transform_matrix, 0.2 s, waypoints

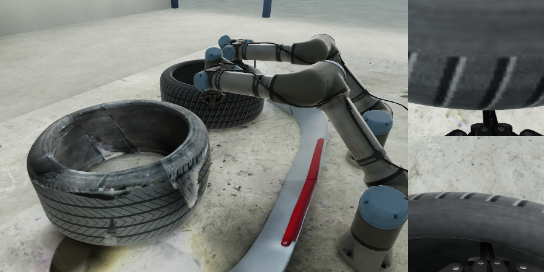R 733 -699 198, -20 -68 -70, -94 33 -5, 0. L 732 -204 161, 12 -30 -95, -92 -39 0, 0. Camera 201 1022 788, 37 -78 -51, -90 -43 0
right matrix: -0.271 -0.941 -0.202 0.733 -0.649 0.333 -0.684 -0.699 0.711 -0.054 -0.701 0.198; gripper: 0.000
left matrix: 0.373 -0.920 0.123 0.732 -0.870 -0.392 -0.299 -0.204 0.323 0.004 -0.946 0.161; gripper: 0.000

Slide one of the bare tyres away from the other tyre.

right matrix: -0.247 -0.958 -0.147 0.742 -0.659 0.277 -0.699 -0.700 0.711 -0.076 -0.700 0.197
left matrix: 0.372 -0.920 0.124 0.732 -0.870 -0.392 -0.299 -0.204 0.324 0.004 -0.946 0.161
